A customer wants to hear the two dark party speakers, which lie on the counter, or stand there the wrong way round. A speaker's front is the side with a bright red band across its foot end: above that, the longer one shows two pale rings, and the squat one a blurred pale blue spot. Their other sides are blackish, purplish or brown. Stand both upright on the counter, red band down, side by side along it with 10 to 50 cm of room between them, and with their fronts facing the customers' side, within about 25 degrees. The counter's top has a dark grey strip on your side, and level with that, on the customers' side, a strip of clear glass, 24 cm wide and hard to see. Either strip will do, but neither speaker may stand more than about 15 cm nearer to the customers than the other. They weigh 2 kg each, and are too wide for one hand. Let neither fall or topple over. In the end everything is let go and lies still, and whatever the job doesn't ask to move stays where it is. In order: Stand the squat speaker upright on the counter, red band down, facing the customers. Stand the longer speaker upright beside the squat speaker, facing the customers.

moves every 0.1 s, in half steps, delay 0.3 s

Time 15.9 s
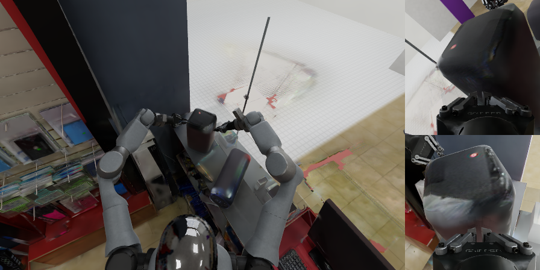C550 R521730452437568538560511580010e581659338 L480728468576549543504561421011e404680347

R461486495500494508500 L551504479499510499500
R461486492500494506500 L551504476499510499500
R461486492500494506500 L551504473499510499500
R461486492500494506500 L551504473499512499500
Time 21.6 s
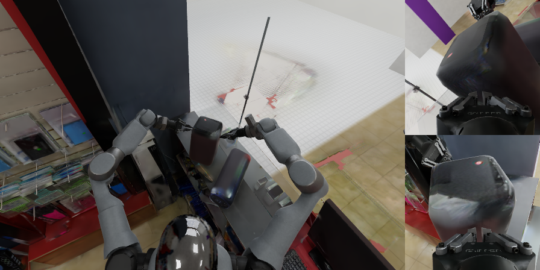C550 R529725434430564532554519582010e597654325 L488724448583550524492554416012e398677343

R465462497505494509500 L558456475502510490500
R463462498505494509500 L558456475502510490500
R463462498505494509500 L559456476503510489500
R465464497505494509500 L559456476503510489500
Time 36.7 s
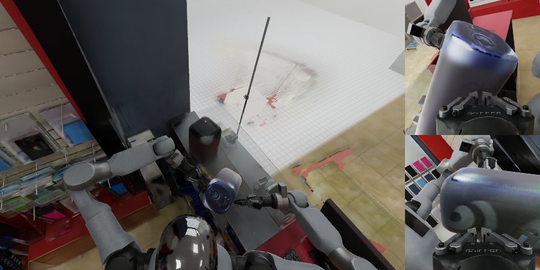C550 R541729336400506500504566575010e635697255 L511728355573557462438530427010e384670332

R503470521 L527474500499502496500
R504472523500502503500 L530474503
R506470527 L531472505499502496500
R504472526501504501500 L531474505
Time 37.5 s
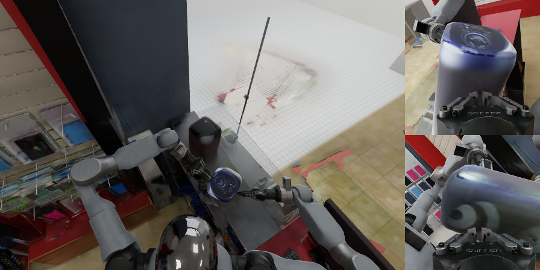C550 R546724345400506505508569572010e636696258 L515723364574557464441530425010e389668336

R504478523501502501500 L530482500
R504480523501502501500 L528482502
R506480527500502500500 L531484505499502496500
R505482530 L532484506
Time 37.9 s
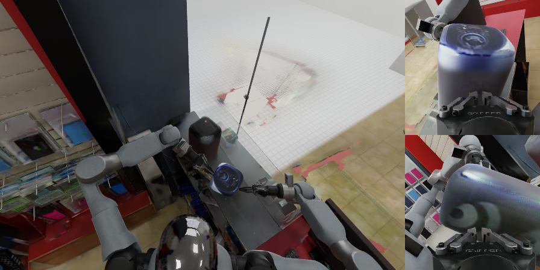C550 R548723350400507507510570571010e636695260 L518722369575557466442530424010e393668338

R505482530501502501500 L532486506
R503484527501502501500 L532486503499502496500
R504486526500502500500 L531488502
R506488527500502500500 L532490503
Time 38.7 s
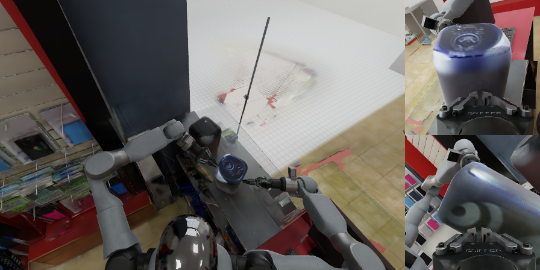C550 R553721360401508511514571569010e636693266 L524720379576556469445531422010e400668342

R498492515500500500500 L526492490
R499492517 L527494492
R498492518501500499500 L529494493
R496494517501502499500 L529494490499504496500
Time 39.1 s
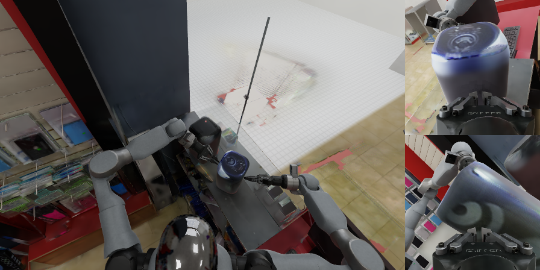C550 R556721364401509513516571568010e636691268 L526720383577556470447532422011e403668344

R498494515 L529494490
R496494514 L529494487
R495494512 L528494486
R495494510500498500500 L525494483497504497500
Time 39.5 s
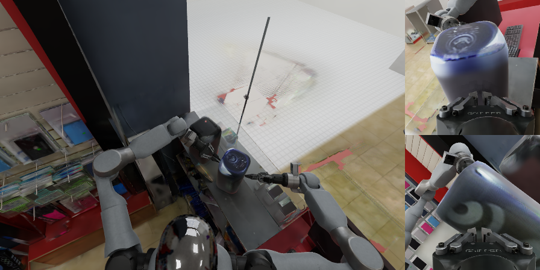C550 R557721367402510515518571568010e636691270 L528720386578556471448532421011e405669345

R495494510 L526494482
R494494508500500500500 L526494482
R493492507 L524494479499506499500
R493492504e498484510 L524494479500506497500
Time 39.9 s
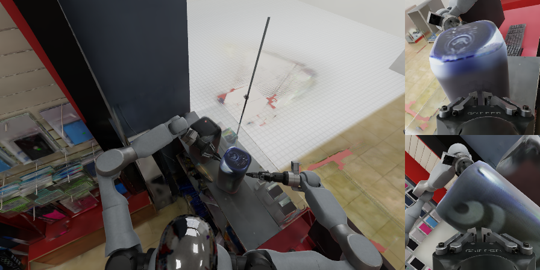C550 R559721369402511516519571567010e636690272 L529721389578556472449532421011e407669346

R494494505e498482513 L527494479499506496500
R494494508 L526496482497506497500
R494494508500500500500 L526496482497506497500
R494494508 L525496480499506499500
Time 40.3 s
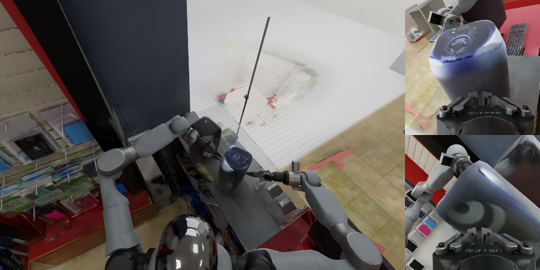C550 R560721371402511517519572567010e635689273 L530721390578556473449533420011e408670346

R494494508 L525496480499506496500
R494494508 L526496482499506496500
R494494508 L526496482497506497500e518494505
R491494505 L525494477499506499500
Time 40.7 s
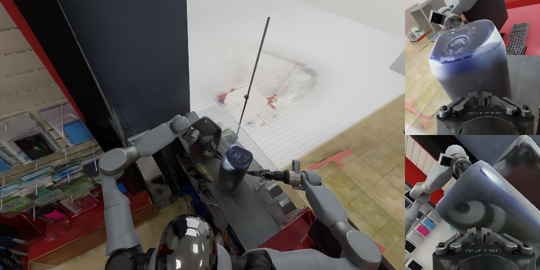C550 R561722372402511518520572566010e635688274 L531721392579556473450533420011e410670347

R490492501 L521494473499506499500
R489492499 L521494470499506499500
R489492499 L521494470497508497500
R489492499 L521494470499508496500
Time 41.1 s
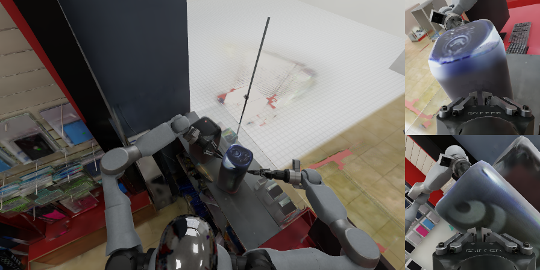C550 R561722374402511518521572566010e635687276 L532722393579556474450533420011e411669347

R487492498 L523494471499508496500
R487492498 L521494470497506497500
R489492499 L521494470497506497500
R489492499 L521494470497508497500
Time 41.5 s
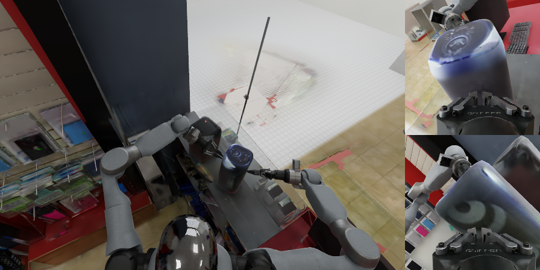C550 R561722374402511518521572566010e635687276 L532722393579556474450533420011e411669347

R487492498 L521494470497508497500
R487492498 L521494470497508497500
R487492498 L521494470497506497500
R487492498 L521494470497506497500
R487492498 L526492469497508497500
R486492499 L529490466499508496500
R486490499 L530486465499508496500
R484488501 L532484463497508494500
R486486499 L533480462497508494500
R483482499 L535476464499508493500
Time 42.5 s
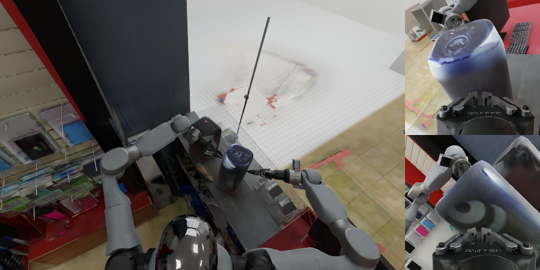C550 R561722374402511518521572566010e635687276 L532722393579556474450533420011e411669347

R483474499504498502500 L535468464499510493500
R485466498505498503500 L535460464498510491500
R486456496505496503500 L535450464498510491500
R487448498505496503500 L537442467498510491500
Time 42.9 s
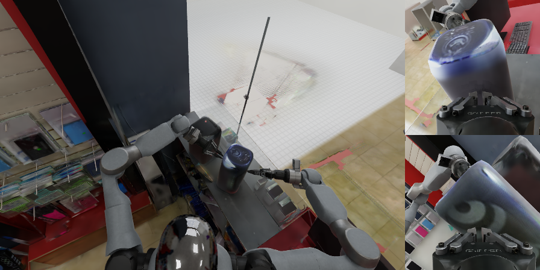C550 R561722374402512518521572566010e635687275 L532722393579556474451533420011e411669347

R486440491505496503500e501492486 L538448461499508490500
R487446479508496503500 L541456455499506490500
R495460470507496505500 L544464439498508491500
R496466471507496505500 L543466437498508491500
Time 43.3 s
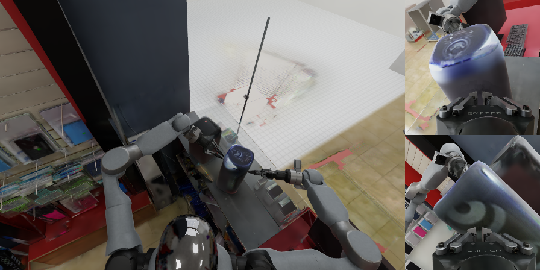C550 R562721373403514519523573565011e635688273 L532719392578556472449532420011e412668347

R494464476507496505500 L540466443498508491500
R493464477505496506500 L538466444498508491500
R491464484505496506500 L535466452498508491500
R491466487507496505500 L534466454496508490500
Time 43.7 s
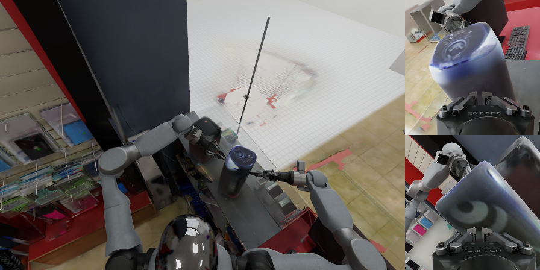C550 R564719369403514519523571566012e636689268 L534717389578556473449532420011e411667346

R491468484507496505500 L535468452496508490500
R492468483507496505500 L537468451498508491500
R492468483505496503500 L535468452498508491500
R492468485505496503500 L535468455499508490500
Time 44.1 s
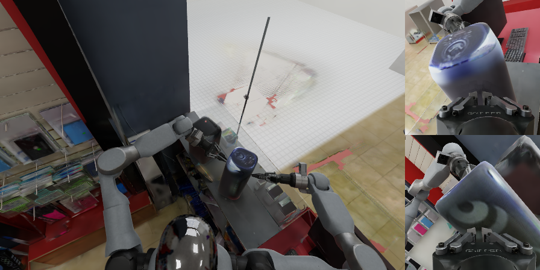C550 R565718366403514519523571566012e636692264 L535717385578555472449532420011e410666346

R491468487507496505500 L534468456499506490500
R488468489505496506500 L533468459499506493500
R488468489505496506500 L531468459499508493500
R489470488507496505500 L532470458498508491500
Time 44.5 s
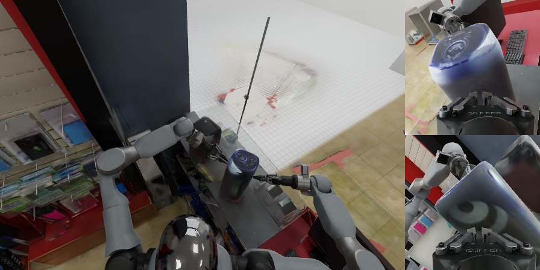C550 R567718364403515519524571566012e636694261 L537717382579555472449532420011e409666345

R491470487507496505500 L534472456498508491500
R491468487505496503500 L534470456499506490500
R489468485505494503500 L534470456499506490500
R489468485507494505500 L532470455498508491500
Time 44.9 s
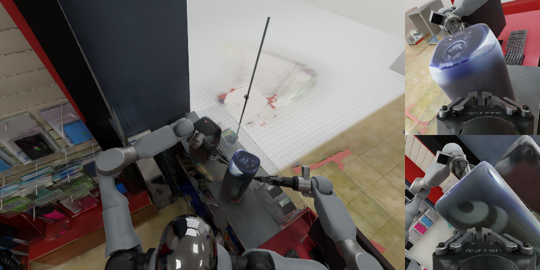C550 R567718362403514520524571566012e636696259 L537716381579555472449532420011e409665345

R491470487507496505500 L531470456498508491500
R491470487507496505500 L532470458498506491500
R491470487507496505500 L532470458499506493500
R489470488505496503500 L531470459499508493500
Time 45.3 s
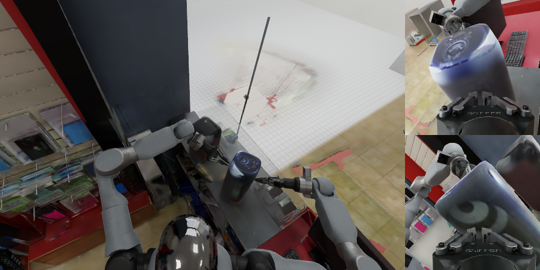C550 R568718360403515519524571567012e636697258 L538716379579554472449532420011e408665345

R486470491505496503500 L530470462498508491500
R486470494505496503500 L529470463498506491500
R488470495505494506500 L527470465498506491500
R488470495505494506500 L527470465498508491500
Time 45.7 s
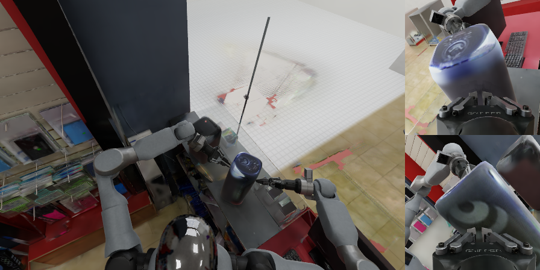C550 R569718359403515520525570567012e635699256 L539716377579554472450532420011e408665344

R486472496504496504500 L529470466500508492500
R486474496504496504500 L529470466500508492500
R486474496504496504500 L529470466499508493500
R486472496504496504500 L527472465499508493500
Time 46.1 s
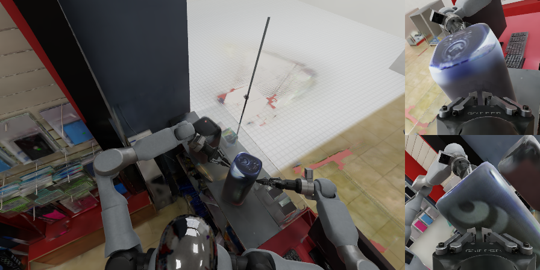C550 R569718358403515519524570568012e635699256 L539716377579554472450532420011e407665344

R486472496504496504500 L527472465499508493500
R486472496504496504500 L529472466499508493500
R486472496504496504500 L529472466499508493500
R486472496505496503500 L529472466499508493500
R486480496507496505500 L529478466499508493500
R488488495507496505500 L527486467498508491500
R492496494504496504500 L524494467499508493500
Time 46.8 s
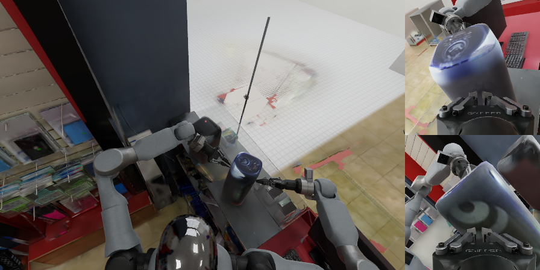C550 R569718359403515520524570567012e635699256 L539716377579554472450532420011e408665344

R492502494501496504500 L523500469499506493500
R493508498 L521500470499506493500
R491508502 L517502474499506493500
R489512497499500501500 L506508473499506496500
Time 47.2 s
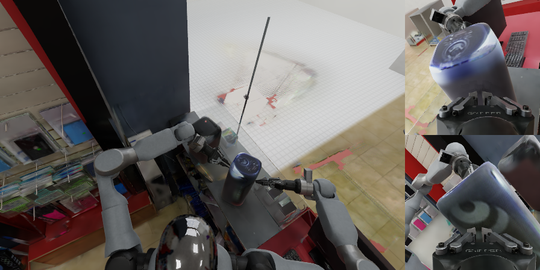C550 R569720358403515519524569569012e635699256 L539719377579554472450532420011e407666345

R485516489 L496514469499506499500
R488516487496500498500 L497514470499506501500
R497516494 L503510470
R500518500496502498500 L503508473497502500500
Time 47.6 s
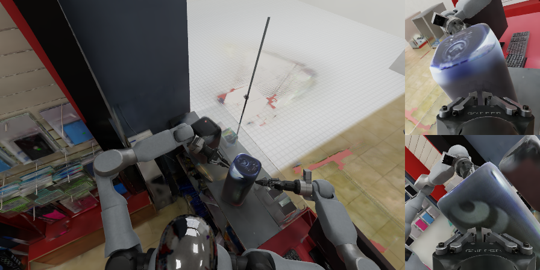C550 R568720358403513518523568570010e636698257 L539719377581552472451534420011e406667345

R504514507499504496500 L499508469
R508514515500504494500 L498506464496498498500
R509512519500504492500 L501504465497496497500
R504510523500504492500 L502504463497498497500
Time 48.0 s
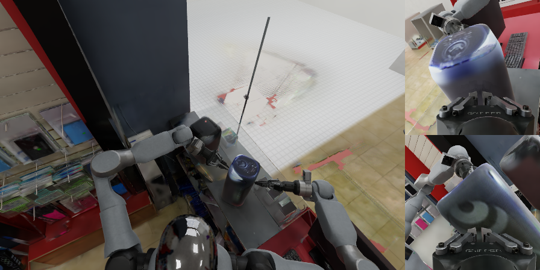C550 R568720357403514518523568570010e635699256 L538720375581552472450534420011e404667344

R499508523500502492500 L505504463497498497500
R496506520500500494500 L503502462496496496500
R495504518500498494500 L507502456495498497500
R495504515500498494500 L508504452495500497500
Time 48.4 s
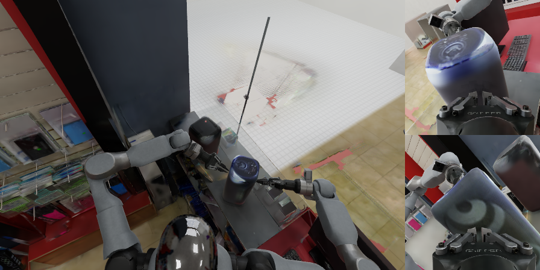C550 R570721361404517522528566569010e636698257 L537720372583550475455534417011e399667341

R494502514500498494500 L511504455497498497500
R491500514500498494500 L513504451497498497500
R492500510 L514504453
R490500507 L512504460496502498500
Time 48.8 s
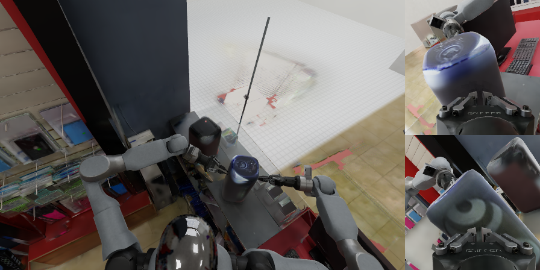C550 R571722365405521523531565570011e636695260 L536720369586547480462533414011e395668339

R487500512500496497500e500488518 L509500465497500497500
R484500515500498494500 L510500467497500497500
R486500505 L509500474
R487500501e499492511 L510500475497500497500
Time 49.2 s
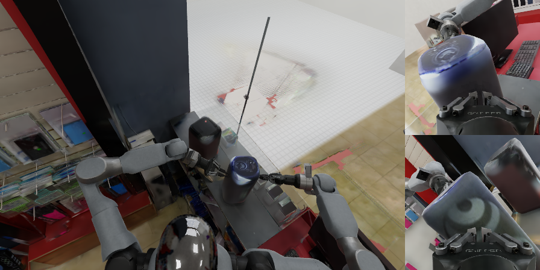C550 R572722368406523524533564570011e636694262 L536720365587546482464533412011e392668337

R481500503 L508502479
R483500505 L511500482499498499500
R484500503500494497500 L511500479499498499500
R484500501 L510500481
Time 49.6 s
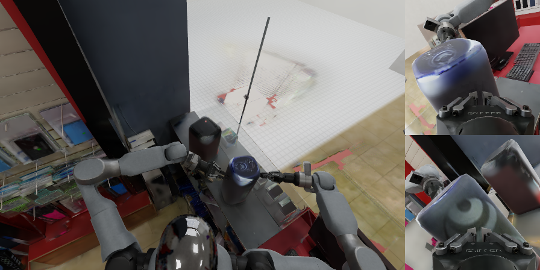C550 R572722370406524525535563569011e636693264 L537720362588544482466532412011e391668337

R480500502500494497500e499488514 L517500480499498496500
R480500505 L516502475
R468502507500494497500e499484520 L527502473499496496500e503512506
R471502504499496496500 L523506466
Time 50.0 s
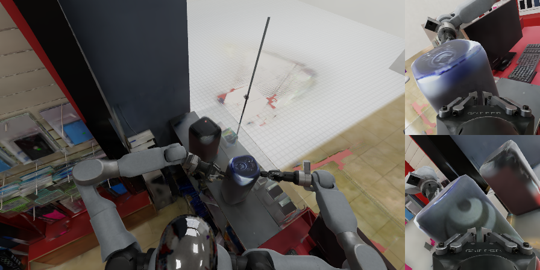C550 R572722371406525525535563570011e636691265 L537720362588544484468532411011e390669336

R460502501499494496500e499484517 L512506481497500500500
R463502498500492497500 L509504492499498499500
R459506496497490497500e499480520 L506496500499494496500
R462502494497490497500 L507498493499494496500
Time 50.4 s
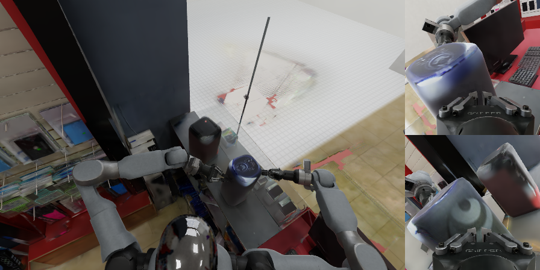C550 R572722374407526527537561570011e636691266 L540720358589543485470532410011e389670336

R450508489497488497500e499480520 L505498493
R460504488499490499500 L509500498
R471506480496492501500 L508498503
R473506479496492501500 L507498505
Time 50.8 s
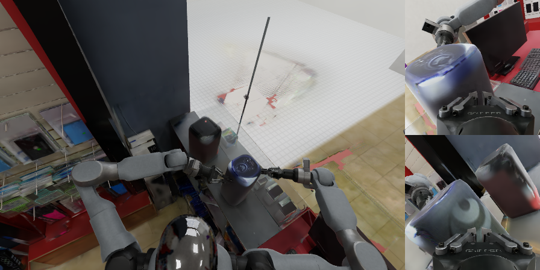C550 R571721376408527527538560570010e636690267 L540720357590541487473531409011e389671336

R473504479496492501500 L505500506
R473504479496492501500 L505500506
R474504477496490501500 L505500506
R474504477497490503500 L505500506
